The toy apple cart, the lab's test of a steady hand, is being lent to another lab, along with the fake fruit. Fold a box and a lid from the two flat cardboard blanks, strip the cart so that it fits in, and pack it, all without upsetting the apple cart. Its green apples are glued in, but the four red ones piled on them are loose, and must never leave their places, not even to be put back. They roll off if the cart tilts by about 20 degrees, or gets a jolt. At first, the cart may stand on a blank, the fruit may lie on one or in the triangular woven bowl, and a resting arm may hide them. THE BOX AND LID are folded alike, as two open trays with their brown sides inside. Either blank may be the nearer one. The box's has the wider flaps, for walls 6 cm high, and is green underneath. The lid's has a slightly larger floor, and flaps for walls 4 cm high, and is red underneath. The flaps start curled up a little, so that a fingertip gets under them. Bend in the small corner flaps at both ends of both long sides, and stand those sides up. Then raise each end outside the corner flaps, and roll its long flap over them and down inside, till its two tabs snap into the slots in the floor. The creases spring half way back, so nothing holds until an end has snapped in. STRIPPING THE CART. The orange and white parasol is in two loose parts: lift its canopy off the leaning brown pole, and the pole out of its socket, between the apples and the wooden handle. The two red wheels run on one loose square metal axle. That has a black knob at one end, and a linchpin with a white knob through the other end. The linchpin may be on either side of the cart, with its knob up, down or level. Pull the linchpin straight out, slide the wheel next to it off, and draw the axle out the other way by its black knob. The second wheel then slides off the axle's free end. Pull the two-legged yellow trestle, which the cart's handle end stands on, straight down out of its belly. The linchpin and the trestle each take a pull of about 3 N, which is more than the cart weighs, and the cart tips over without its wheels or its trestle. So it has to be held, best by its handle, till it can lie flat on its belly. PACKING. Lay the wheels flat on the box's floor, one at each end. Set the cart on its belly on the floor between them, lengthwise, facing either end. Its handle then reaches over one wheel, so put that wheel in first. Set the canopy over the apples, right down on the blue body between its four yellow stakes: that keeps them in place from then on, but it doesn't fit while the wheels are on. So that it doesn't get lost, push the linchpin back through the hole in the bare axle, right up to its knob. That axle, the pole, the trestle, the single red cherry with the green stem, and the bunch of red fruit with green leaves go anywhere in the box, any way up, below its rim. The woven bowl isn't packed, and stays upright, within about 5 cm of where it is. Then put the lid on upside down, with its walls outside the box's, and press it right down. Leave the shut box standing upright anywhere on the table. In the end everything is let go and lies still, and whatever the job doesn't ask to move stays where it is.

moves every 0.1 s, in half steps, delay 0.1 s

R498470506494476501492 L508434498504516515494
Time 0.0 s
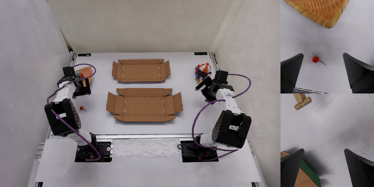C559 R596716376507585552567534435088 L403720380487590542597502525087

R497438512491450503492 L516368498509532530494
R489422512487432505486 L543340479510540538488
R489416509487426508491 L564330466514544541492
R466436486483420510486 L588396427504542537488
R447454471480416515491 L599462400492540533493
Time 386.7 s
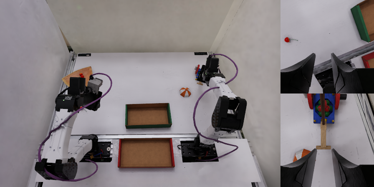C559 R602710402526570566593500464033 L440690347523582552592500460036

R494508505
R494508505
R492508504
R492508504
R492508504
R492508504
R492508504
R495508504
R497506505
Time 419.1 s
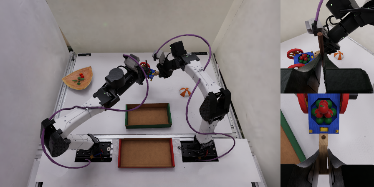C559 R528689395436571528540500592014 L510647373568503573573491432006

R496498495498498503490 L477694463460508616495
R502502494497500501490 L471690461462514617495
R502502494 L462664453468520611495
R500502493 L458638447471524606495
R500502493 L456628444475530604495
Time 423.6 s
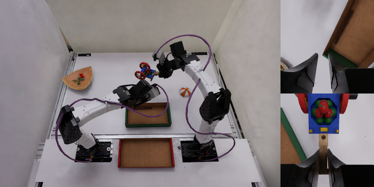C559 R528689395436571528540500592014 L496699361531576557547540421025

R501498496 L489434558544458421505
R501498496 L489430558545460419505
R501498496 L489428558545462417500
R499498494 L489426558546466415500
R498498496 L488422560547468413500
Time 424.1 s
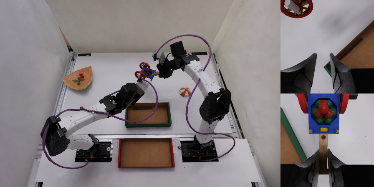C559 R528689395436571528540500592014 L493693369542546578576529442031

R499498494 L494430562547470413500
R501498496 L498436564546472415500
L505438564542478424500
R501498496 L509440562537484435500
R499498494 L514428553529492450500
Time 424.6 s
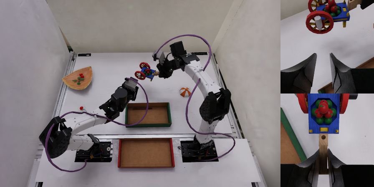C559 R528689395436571528540500592014 L493690380541513590590507458031

R499498494 L517420543526498462500
R498498496 L514430526519500472500
R501498496 L510440517516500480500
R501498496 L507456507510502485500
R499498497 L504470505508502488500
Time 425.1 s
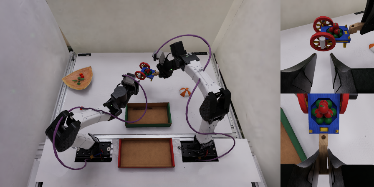C559 R528689395436571528540500592014 L495683385540500592592499460031

R498498496 L499496502502502497500
R498498496 L494518498499500504500
R501498496 L494518498
R501498496 L494518498
R499498497 L494516498
R498498496 L494514498
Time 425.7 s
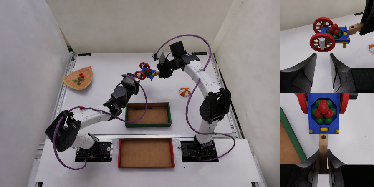C559 R528689395436571528540500592014 L495683385540500592592499460031

R498498496 L494514498
R499498497 L494514498
R499498497 L494514498
R499498497 L494514498
R498498496 L494514498
R498498496 L494512498
R499498497 L496504499
L497498501
L499494502
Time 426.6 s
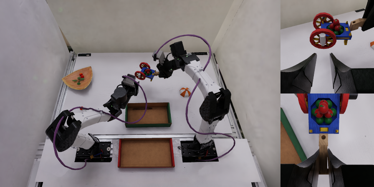C559 R528689395436572528540500592014 L494686384540502592592500460031

R498498496 L499494502
R498498496 L499494502
R499498497 L499494502
L499494502
L499494502
R498498496 L499494502
R498498496 L499494502
L499496502
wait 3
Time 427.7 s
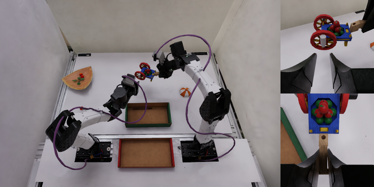C559 R528689395436572528540500592014 L494685385540501592592500460031

hold
R496494502503498502490 L507480514503502495500
R493488507505496506490 L516460530508502491500
R493488507505496506490 L521460541510502490500
R493490507507498504490 L527458545510502490500
R494490508507498504490 L528460541510504490500
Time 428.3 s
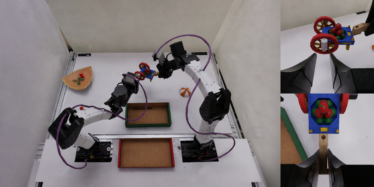C559 R527689394434571526539502592014 L495685390539499592592499461031

R496492509508498503490 L526466540508504491500
R500496507504500501490 L524466533507504493500
R504502505502502497490 L520466528507502493500
R503502507 L518466517507502493500
R503502507 L512468511507502493500
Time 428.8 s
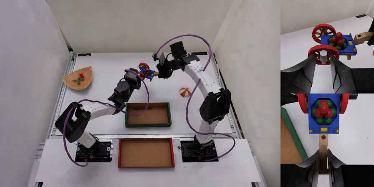C559 R527689394434570526538502592014 L498684395540498592592499460031

R503500507 L510470507506502495500
R504500508 L508470506506502495500
R504502508 L507478504502502497500
R504500508 L505484503
R504500508 L504490501500502500500
R504500508 L504496501
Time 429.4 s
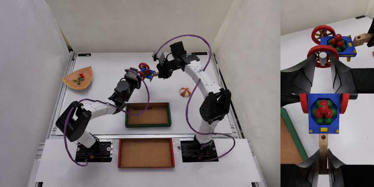C559 R527689394434570526538502592014 L498684395540498592592499460031

R504500508 L503502499499500502500
R504502508 L501508498498500503500
R504500508 L501510498
R504502508 L501510498
R504500508 L501510498
R504502508 L501508498
R504500508 L501506498
R504500508 L501506498
R504500508 L501506498
R504502508 L501506498
R504500508 L501506498
R503500507 L501506498
R503500507 L501504498
R503500507
R505500506
R504500508
R503500507
R497494501502498504490 L496480495500498500500
R493486496502496508490 L490458490504494498500
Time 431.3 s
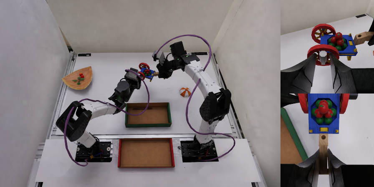C559 R527689394434571526539502592014 L498686395540499592592500460031

R493486496502496508490 L490456490504494498500
R492486494503496507490 L491450492506496495500
R495490497501498506490 L493452496507496493486
R497494498 L497460498506498495486
R496496499 L498464499506498495489
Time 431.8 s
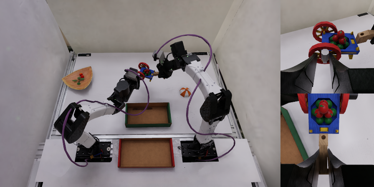C559 R526687393433569526538502593014 L497685394539500592592501461018

R496498499 L497462501506496495500
R496498499 L498462499507498493500
R496498499 L498462499507498493500
R496496499 L497462501507496493500
R501502503500500500490 L503480499504500498490
R503508507499502497490 L507498500500504500490
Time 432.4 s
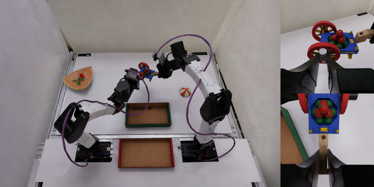C559 R526687393433569526538502593014 L498685394540500592592501460014

R503508507 L505498503500502500493
R503508507 L503498502500502500494
R503508507 L499466504505498496494
R503508507 L497436505510496490494
R503508507 L497432505510496490490
R503508507 L498426503510496490490
R503508507 L497422501511496491490
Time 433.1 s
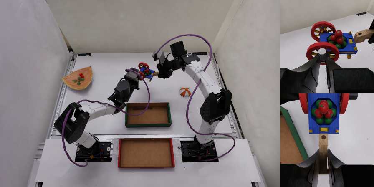C559 R526687393433569526538502593014 L498684394540501592592501460013

R502508504 L497418501512496489490
R502508504 L496412499513496487490
R502508504 L496402499513496487490
R502508504 L496394499515496486490
R504508505 L497382498516498484490
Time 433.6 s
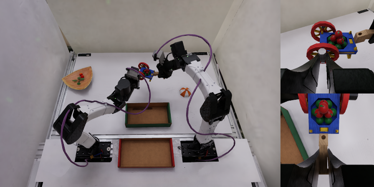C559 R526687393432569526537502593014 L498684394539505592592502461013

R504508505 L497372498518498484490
R507510504 L498374496521498480490
R507510504501502496490 L499376497522498479490
R507510504 L498396496521500480490
R503508502 L499428497515498486490
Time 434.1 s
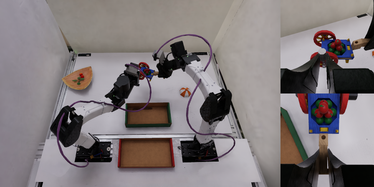C559 R526687394433569527538501592014 L497674394539501592592501461013

R502508501 L501456498508500491490
R502508501 L503466499507500493490
R500508500 L503472499506502495490
R502508501 L503478499506502495490
R500506500 L504484501503502495490
R500506500 L504490501
R500506500 L504496501502502497490
R500506500 L504500501501502498490
R502504501 L504500501
R501504503 L504496501
L504494501
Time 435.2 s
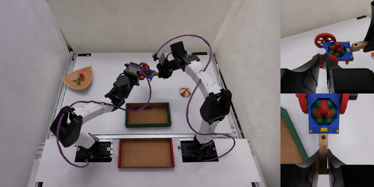C559 R527688394433570527538502592014 L498675394539502592592501461013

L504492501
L503492499
L503492499
L503492499
L503492499
L503492499
L503492499
L503492499
L502492501
L502496501
hold
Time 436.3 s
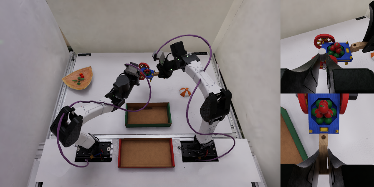C559 R527688394433570526538501592014 L498675394540500592592501460013

hold
hold
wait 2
L486488474501498498490
L472474445503496495490
L459478426503496495490
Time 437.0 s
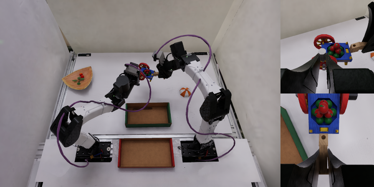C559 R527689394433570526538502592014 L497676393540501592592501460013

L450474420506496495490
L444496443502496511490
L442528465495496533490
L439540490491498564490
L437540503488498586490
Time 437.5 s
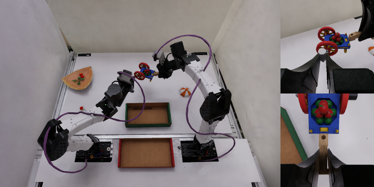C559 R527688394433570526538501592014 L490673382540499591591505460013

L432556514482502601490
L438562516477510608490
L438572513472516609490
L436588509468520611490
L433588506463528608490
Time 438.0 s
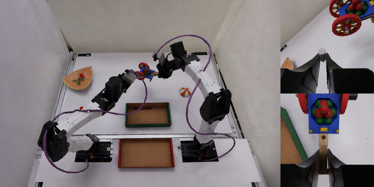C559 R526688394433570526538502592014 L478685386532534588572552454013

L430576503463532601490
L430566503460538594490
L431564502459542588490
L433566498454546582490
L433566498452550578490
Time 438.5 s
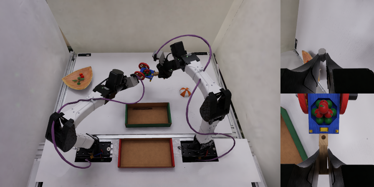C559 R526688394433570526538502592014 L466698389521565574531567433013

L435564497448552569490
L435564497447556563490
L444564503443562556490
L454566507442566550490
L475564519439572540490
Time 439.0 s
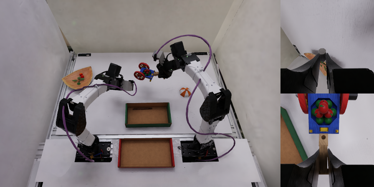C559 R526688394433570526538502592014 L453712394507590543482544412013

L491562520438576535490
L506556523436576527490
L514552519435572521490
L518554512449552514490
L519554508466532508490
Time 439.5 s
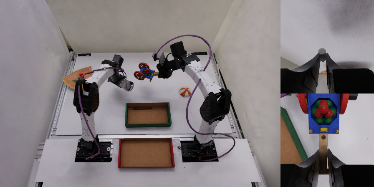C559 R526688394433570526538502592014 L455725408503599514443513419013

L508560481472516505490
L503560471477508506490
L502548472481506504490
L502538472486504503490
L502530472487504501490
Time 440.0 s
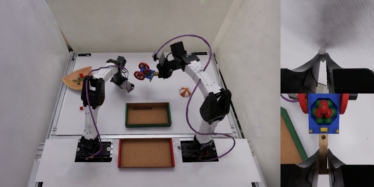C559 R526688394433570526538502592014 L456735409502600506438505421013

L500524471487504501490
L501516474489504502490
L501512474489502502490
L499512470486502503518
L500510468486502503518
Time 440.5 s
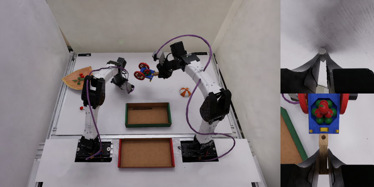C559 R526688394433570526538502592014 L456737409502600506438506422014

L500510468486502503516
L500510468486502503500
L498510467485502504500
L498510467485502504500
L498510467485502504500
L497458469492502502500
L496408471497502501500
L488400451494504501500
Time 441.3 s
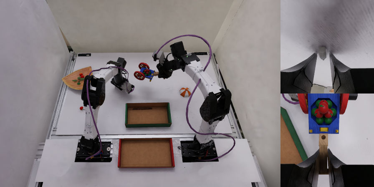C559 R526688394433570526538502592014 L456737409502600506438506422030

L479392435493504500500
L473398426510488500500
L466420419522472500500
L467440413533452494500
L475438430547440488500
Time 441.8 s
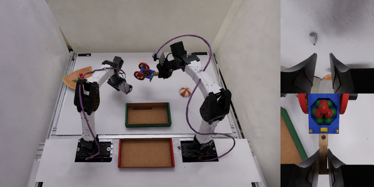C559 R526688394433570526538502592014 L452724398503599513444512418030

L494432448556434478506
L512428455558432472506
L530428467557436462512
L541430472555438455508
L548434479553440447514
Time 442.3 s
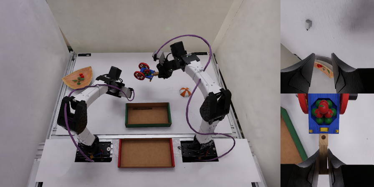C559 R526688394433570526538502592014 L455716387509589545478545414042

L551434482552442441509
L553434486548444433514
L553434486547446428509
L555430487544450421514
L553430486541452414509
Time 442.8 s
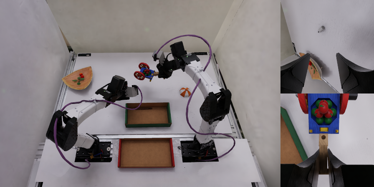C559 R526688394433570526538502592014 L467708382521568570520567428061

L555428487539458408514
L555424487536460404509
L556422485534464397514
L558420486531468393509
L557426491527470390511
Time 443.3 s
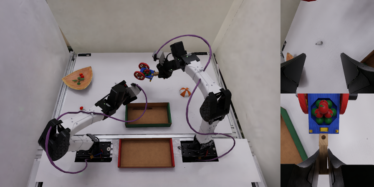C559 R526688394433570526538502592014 L478701377535540585564556448082

L558430496522474389505
L558426508520478385500
L557424519519482383500
L553416543515488406500
L553404558516494431500
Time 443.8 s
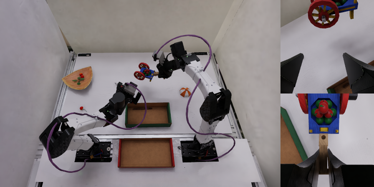C559 R526688394433570526538502592014 L489695378540512591589519459087

L542412555512498457500
L533420551510498471500
L515448532507498483500
L508472517502500489500
L504480508500500493500
